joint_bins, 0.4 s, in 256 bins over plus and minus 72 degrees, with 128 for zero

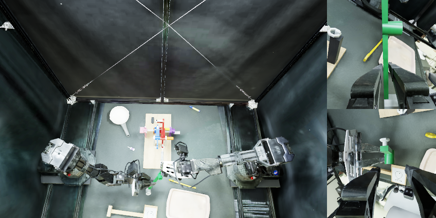R joints 9 -2 12 -6 52 111, -62 -25 209, 1 47 -88, -13 -88 -46, 37. L joints -22 10 55 -29 -53 -18, -86 36 111, 1 -97 -25, -86 -13 50, 8. Camera -218 11 1249, 43 -1 -90, 2 -100 2

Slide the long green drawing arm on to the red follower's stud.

126 136 127 130 121 127 158 128 128 128 128 128 128 0
